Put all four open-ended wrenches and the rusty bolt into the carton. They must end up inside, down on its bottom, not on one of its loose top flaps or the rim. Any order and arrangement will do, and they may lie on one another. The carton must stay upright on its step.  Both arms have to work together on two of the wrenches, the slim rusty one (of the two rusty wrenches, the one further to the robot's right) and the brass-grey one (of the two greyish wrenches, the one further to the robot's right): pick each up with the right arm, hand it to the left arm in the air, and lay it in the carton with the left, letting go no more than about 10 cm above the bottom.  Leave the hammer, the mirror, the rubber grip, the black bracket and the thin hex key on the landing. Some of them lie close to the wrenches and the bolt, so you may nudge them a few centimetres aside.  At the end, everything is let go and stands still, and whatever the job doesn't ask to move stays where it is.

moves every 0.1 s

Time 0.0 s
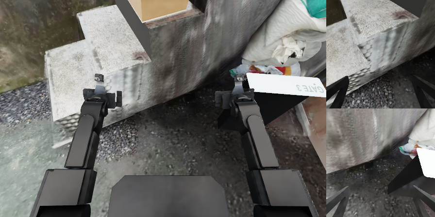C560 R573631346508553584599485500099e581606228 L438630345491554584599514502099e433606227

R500493500e500493500 L500493500e500493500 B500500498
R499487500e500486500 L500484501e500486501
R499480500e500479500 L500478501e501479501
R499475500e500473500 L500472501e501474501
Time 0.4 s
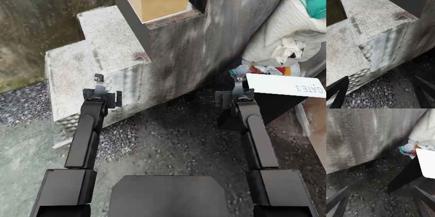C560 R573632344509553584599485499099e579607227 L438632345492554584599514501099e431607228

R499470500e500469500 L500467501e500469501
R500465500e500465500 L500464501e500465501
R501462500e500461500 L501460501e501462501
R500457501e500458500 L501456502e501458500
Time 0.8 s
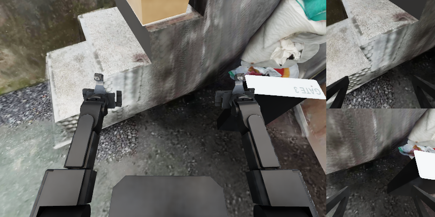C560 R574626348509554584599485499099e581603231 L439627348491555583599514502099e433603231

R500457501e499454500 L501455502e501454500
R500457502e499450500 L500455502e501450500
R501457502e499446500 L500455502e502446500
R500458501e498442499 L500455502e503442500
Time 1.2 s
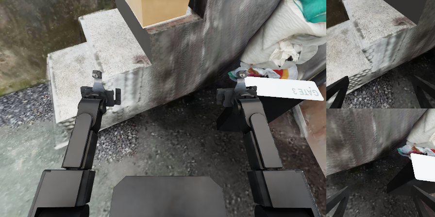C559 R573625347508554583599486499099e581605230 L437625347490555583599513503099e431605230

R500457501e497439499 L500456502e504439499
R499457502e495435499 L500455502e505435499
R499464502e494438499 L500462502e507439498
R499470503e493442499 L501468503e508442498
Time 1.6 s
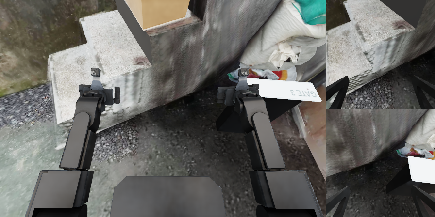C560 R574623347509554584599485499099e583606230 L439624347491555583599514502099e431606230

R499468502e493438499 L500467502e508438498
R500471501e493441499 L500470501e508441498
R500467502e493437499 L500466502e508437498
R500471502e493440498 L500469502e509440498
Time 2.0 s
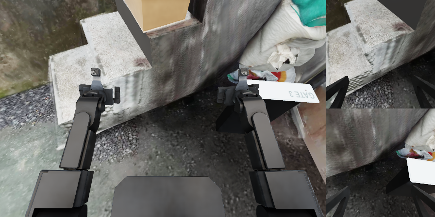C560 R573623347509554584599485499099e582605230 L438623346490555583599514503099e431605230

R500466502e493436498 L500465502e509436498
R500469502e493439498 L500468502e508439498
R500472502e492442498 L500470502e509442498
R500468502e492438498 L500467502e508438498
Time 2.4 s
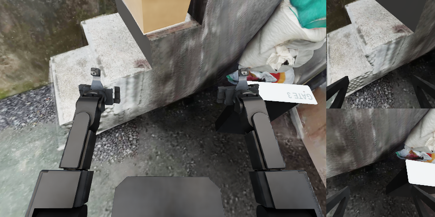C559 R574626349507554584599485500099e584609233 L439627347490554583599514503099e432609231

R500472501e492441499 L500471501e508441498
R500468502e492437499 L500467502e509437498
R500471502e492440499 L500470501e508440498
R500466502e492436498 L500465502e508436498
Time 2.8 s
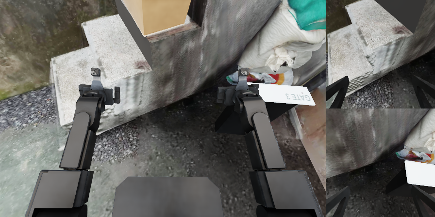C560 R574625345510554583599485498099e581608229 L439626347492555583599514501099e429607231

R500469502e492439498 L500468502e508439498
R500472502e492442498 L500471502e509442498
R500468502e492438498 L500467502e509438498
R501472501e492441499 L499470501e508441498
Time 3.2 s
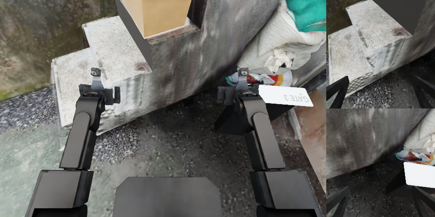C560 R571622348508554584599485500099e581605232 L436622348490554583599514503099e429604231

R500468502e492437498 L499466502e509437498
R501471502e492440499 L499470502e509440498
R500467502e492436498 L499465502e509436498
R501470502e492439499 L499468502e509439498
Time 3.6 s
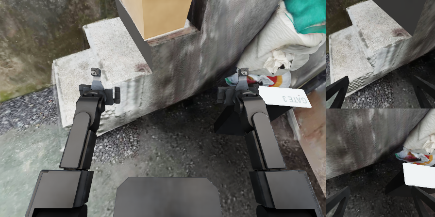C560 R573623348509554584599485499099e581605232 L438623349491555583599514502099e429605232

R500472502e492442498 L499471502e509442498
R501468502e492438498 L499467502e508438498
R500472501e492441499 L499470501e509441498
R500468502e492437499 L499466502e509437498
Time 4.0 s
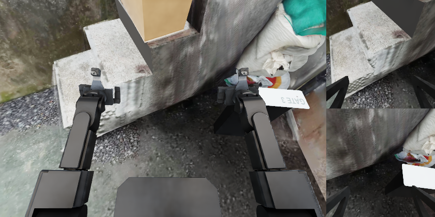C560 R579623346509554584599485499099e587606229 L444623346491555583599514502099e435605230

R500471502e492440499 L499470501e509440498
R500467502e492436498 L499465502e509436498
R500470502e492439499 L499468502e509439498
R500472502e492442498 L499471502e509442498
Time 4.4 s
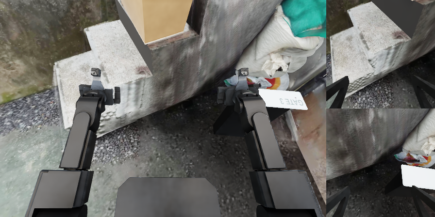C560 R572622348509554584599485499099e580605231 L437622348491555583599514502099e428604231

R500469502e492438498 L499467502e509438498
R501472501e492441499 L499470501e509441498
R500468502e492437498 L499466502e509437498
R501471501e492440499 L499470501e509440498
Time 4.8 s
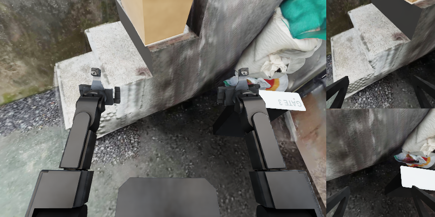C560 R575624348509554584599485499099e583606231 L440624349491555583599514501099e431606232

R500467502e492436498 L499465502e509436498
R501470502e492439499 L499468502e509439498
R500472502e492442498 L499471502e509442498
R501468502e492438499 L499467502e509438498
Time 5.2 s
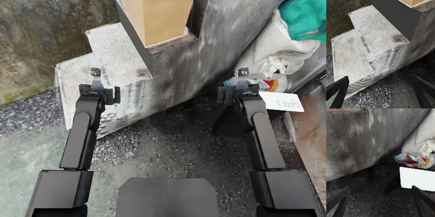C560 R575623347510554584599485497099e582605231 L440623350493554584599514500099e430605234

R501472501e492441498 L499470501e509441498
R500468502e492437499 L499466502e509437498
R501471502e492440499 L499470502e509440498
R500467502e492436498 L499465502e509436498
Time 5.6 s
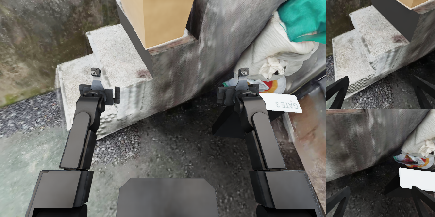C560 R574623344508554584599485499099e583605228 L438623344491555583599514502099e431605227

R501470502e492439499 L499468502e509439498
R500472502e492442498 L499471502e509442498
R501468502e492438498 L499467502e509438498
R501472501e492441498 L499470501e508441498
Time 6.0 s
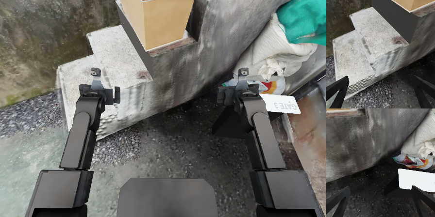C559 R574622348509554584599485499099e583605232 L439622349491554583599514502099e431604232

R501468502e492437499 L499466502e509437498
R501471502e492440499 L499470502e509440498
R500467502e492436499 L499465502e509436498
R501470502e492439499 L499468502e509439498
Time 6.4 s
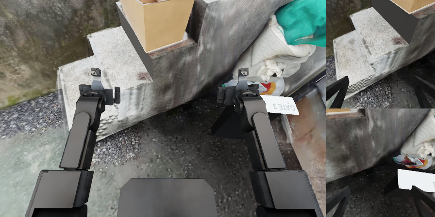C560 R574621347509554584599485499099e582604231 L439622348491555583599514501099e430604231

R500472502e492442498 L499471502e509442498
R500469502e492438498 L499467502e508438498
R500472501e492441499 L499470501e508441498
R500469502e492438498 L499467502e509438498
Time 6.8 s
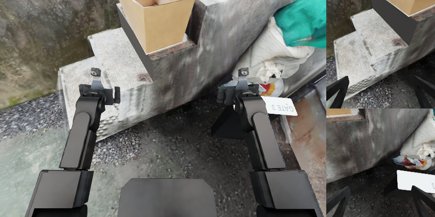C560 R570624344509554584599486499099e579607227 L435625344491554583599514502099e427607227

R501472501e492441498 L499471502e509441498
R500475502e492444498 L499473502e509444498
R501478501e492447498 L499476501e509447498
R501481501e493450498 L499480501e508450498
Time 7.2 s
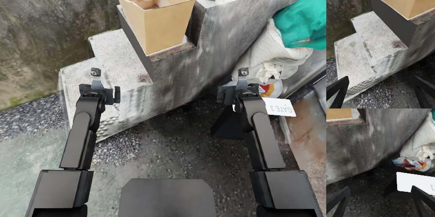C560 R578623350509552585599485499099e586606233 L443624351492553584599514501099e434606234

R501484500e493453499 L499483500e508453498
R501485500e493456499 L499483500e508456499
R500485500e493459499 L499482500e507459499
R499486499e493462499 L500482500e507462499
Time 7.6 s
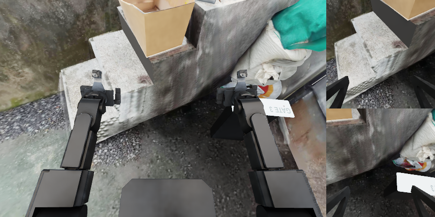C559 R575629353507552585599485500099e584609235 L439629352491553584599514502099e432609235

R500486499e494464499 L500482500e507465499
R500485500e495467500 L501482500e507468500
R501485499e496470500 L500482500e507470500
R501485499e496473500 L499483500e505473500
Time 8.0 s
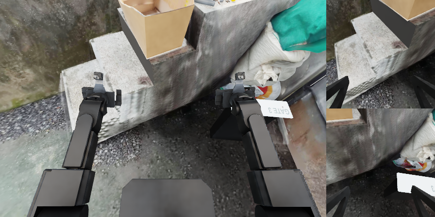C560 R573631351508552585599485500099e581609234 L438632352492553585599514500099e430609235

R501485499e497475500 L499483500e504476500
R502486499e497478500 L500483500e504479501
R502486499e498481500 L501483501e504482501
R502488499e498484500 L500485501e504484501
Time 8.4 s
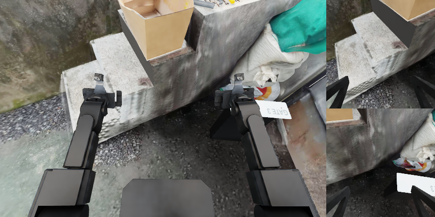C560 R573626349508553585599485500099e580602232 L438627350492553584599514500099e431602233

R501490499e499487500 L500488500e503487500
R502494499e499490500 L500491500e503490500
R501497499 L500493500
L501495501
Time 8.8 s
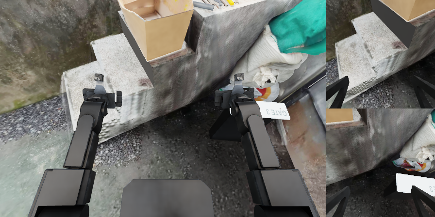C560 R574631347508553585599485500099e581607230 L439631348492554584599514501099e432607231

L500496501
L500496501
L501496501
L501496501
L501496501
L501496501
L501496501
L501496501
L500496501
L499497501
hold
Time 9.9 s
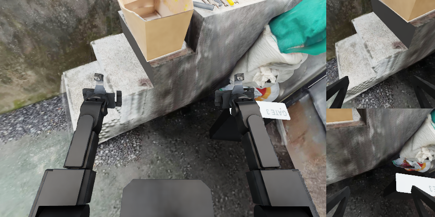C560 R574631347508553585599485500099e581607230 L439631348491554584599514501099e432607230

hold
hold
R503489495497500500460 L506490496496501500460
R507478489494500501460 L513482492492502500460
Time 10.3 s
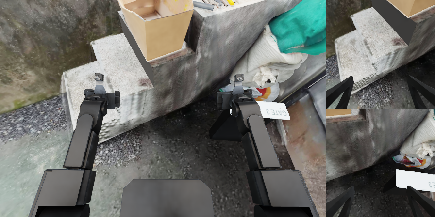C560 R574632345508559581599486500075e582607230 L439631346491559580599514500075e432607231

R512455486495499502460 L523464490491504499466
R517442483495498501472 L530457487488505499486
R523433480495498500488 L537447487487506498500
R521431478493498501500 L541441488487507498500
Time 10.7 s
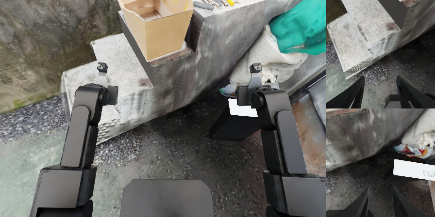C560 R579616335504573569599491504035e589604229 L448618338494578562599513493050e432606236

R520428479493498501500 L541438489488507498500
R519425481494498500500 L541442487487507497500
R520423483495498500500 L540444486486507497500
R519427481495498500500e629394523 L520452472477510510500e366294648
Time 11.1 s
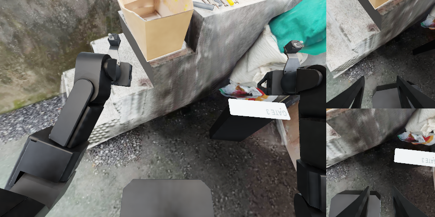C560 R586592326497582557600501503035e607592234 L468595338511582556599499483050e419590261

R524433475491494492500 L511460458469506511500e416294630
R517435469487493495500e596357516 L507467447463503512500e457304606
R518436473490495494500e557379507 L489473450465499516500e477331576
R513446475491496497500 L475471463473496518500e490364548
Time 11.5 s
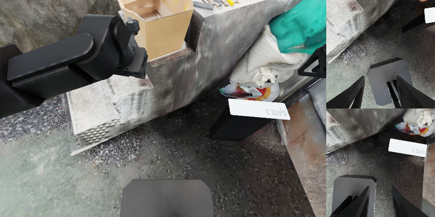C560 R594571317497590544600500507035e642548239 L481585328516595528596492473050e405550292

R509462479492497499500 L477478484489497513500e496419520
R510468484494498498500e510445489 L489492498500500505500
R505483490496498499500e505466493 L491512493496499502500
R505492496 L492510494497499502500
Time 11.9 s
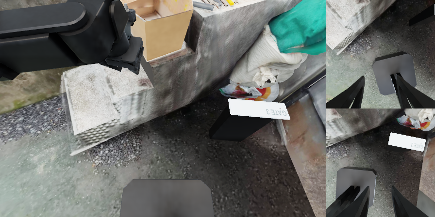C560 R597558311495593536599501510035e647527236 L477577325506597521597499475050e405529297

R500503496 L492506497498499502500
R499503496 L492506497
R499502496 L492505498
R499502496 L492505498
R499502496 L492505497
R498502496 L492505498
R499502496 L492505498
R499501496 L492505498
R499502496 L492505498
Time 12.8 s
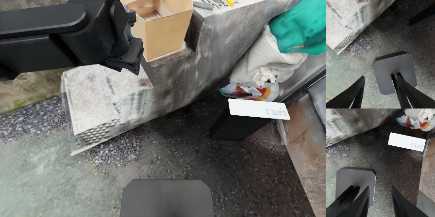C560 R597558311496593536599501510035e647527236 L477577325506598521597500475050e405529297

R499502496 L492505498
R499502496 L494504498
R499501496 L497502498
R499501496 L498502499
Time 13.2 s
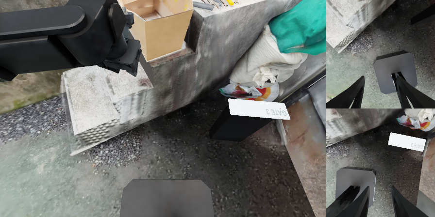C560 R597558311495593536599501510035e647527236 L475578324505598520597501476050e404529297

R499501496 L499501499
R499501497
R499501496 B505498502
R499501497 B510497504
R499501497 B514495505
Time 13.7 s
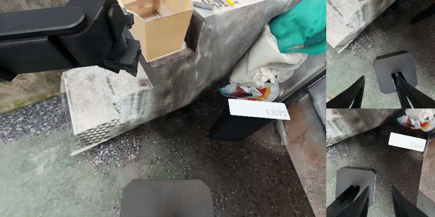C560 R597558311495593535599501511035e647527237 L475579325504598520597501476050e404529297

R500501498 B518494505
R500501498 B520493505
R500501498 B520493505
R500501498 B520493506
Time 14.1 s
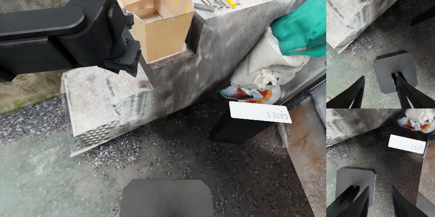C559 R595558313495593535599501511035e646527238 L474579326504598520597501476050e403529298

R500501498 B520493506
R500501498 B520493506
B520493506
B520493505
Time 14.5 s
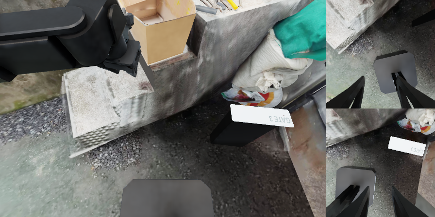C560 R595557311495594535599501511035e646526237 L474578324504598520597501476050e403528297

B520493505
B519493506
B519493506
B519493506
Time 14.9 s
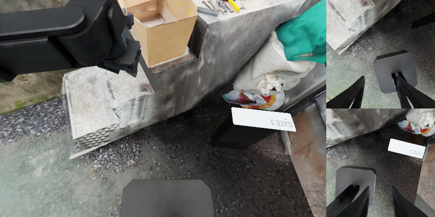C559 R594558313495594535599501512035e645526239 L472578326504598520597501477050e402528298

B520493506
B520493505
B520493505
B520493506
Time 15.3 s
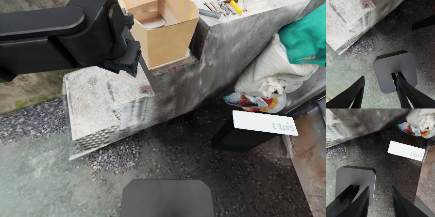C560 R595558313495594535599501511035e646526238 L474578326504598520597501476050e403529298

B520493506
B520493506
B520492506
B520492505
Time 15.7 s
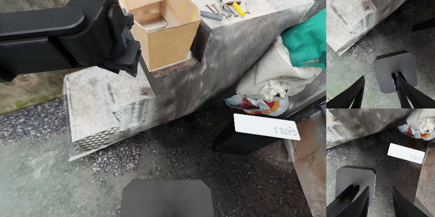C559 R594557314495594535599501511035e645525240 L473577328504598520597501476050e402528300

B519492505
B519493506
B519493506
B520493506
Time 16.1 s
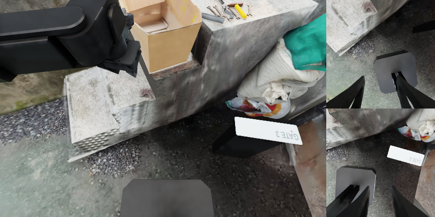C559 R592561310495594535599501511035e643529235 L471581324504598520597501476050e400531297

B520493506
B520493506
B520493505
B520493505
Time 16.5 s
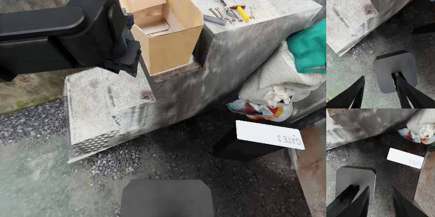C560 R594555310495594535599501511035e644524235 L473576324504598520597501476050e402526297

B520493506
B519493506
B519493506
B519493506
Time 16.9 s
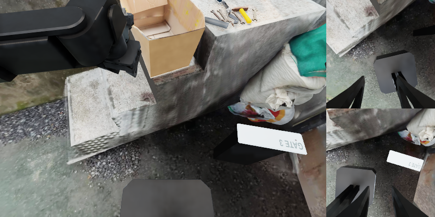C559 R594556313495594535599501512035e645525239 L472577326504598520597501477050e402527299

B520493505
B520493505
B520493506
B520492506
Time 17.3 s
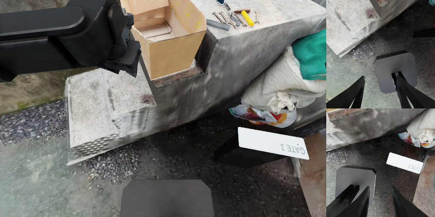C559 R595557314496594535599501511035e645525239 L473577328504598520597501476050e403528301

B520492506
B519492506
B519493505
B519493506
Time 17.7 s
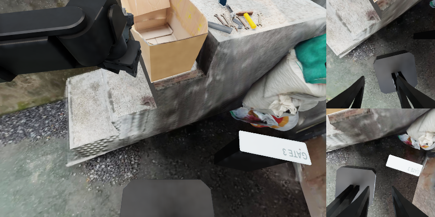C560 R596558311495594535599501511035e647526237 L475578325504598520597501476050e404528297

B520493506
B520493506
B520493506
B520493505
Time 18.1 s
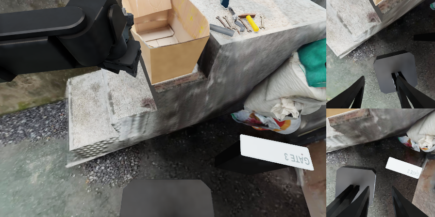C560 R595558312495594535599501511035e646527237 L474579325504598520597501476050e403529297

B520493505
B519493506
B519493506
B519492506
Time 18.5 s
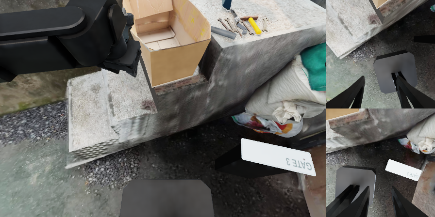C560 R597559313495594535599501512035e648527239 L475579325504598520597501477050e405529297

B520492506
B520492505
B520493505
B520493506
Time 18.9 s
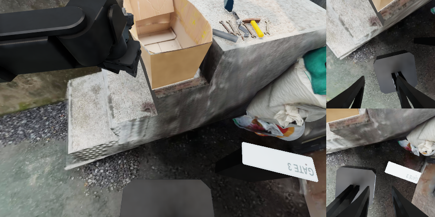C560 R596558311495594535599501511035e647526237 L474578325504598520597501476050e404528297

B520493506
B519493506
B519493506
B519493505
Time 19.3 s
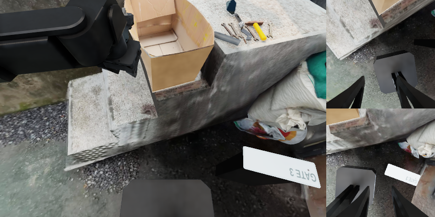C559 R594558311496594535599501511035e645526236 L473578325504598520597501476050e402529298

B519493505
B520493506
B520492506
B520492506
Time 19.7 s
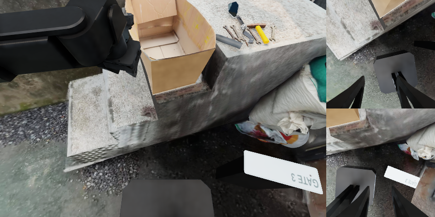C560 R594558311495594535599501511035e645527236 L473579325504598520597501476050e402529298

B520492506
B520493505
B519493505
B519493506
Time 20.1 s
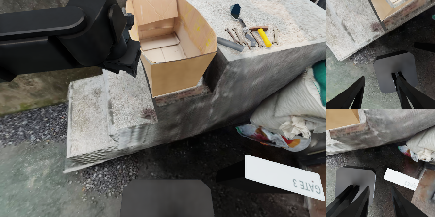C560 R598558313495594535599501512035e649526239 L477578326504598520597501477050e406528298

B519493506
B519493506
B520493506
B520493505
